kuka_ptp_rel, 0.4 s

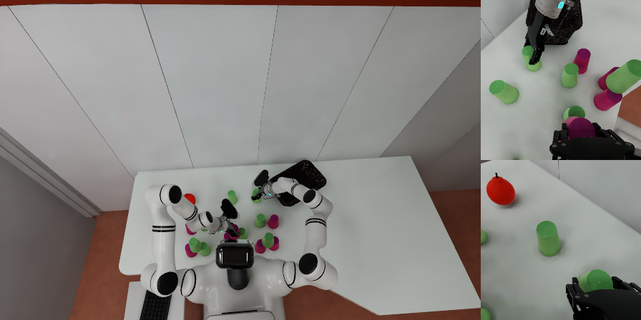R joints 72 87 -3 44 154 -26 126, 494 -116 76, 32 38 -87, 76 -64 0, 61. L joints -110 -76 18 -115 -28 18 75, 273 19 163, 19 -34 -92, -87 -50 1, 45. Camera -153 -14 1431, 54 -2 -84, -6 -100 -2

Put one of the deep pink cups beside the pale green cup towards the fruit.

R: PTP_REL {A1 3.44, A2 -7.79, A3 -3.00, A4 12.36, A5 -0.08, A6 4.02, A7 4.16}
R: GRIP(61.6)
L: PTP_REL {A1 -3.62, A2 4.87, A3 6.33, A4 5.05, A5 -2.93, A6 -11.08, A7 1.66}
L: GRIP(34.0)
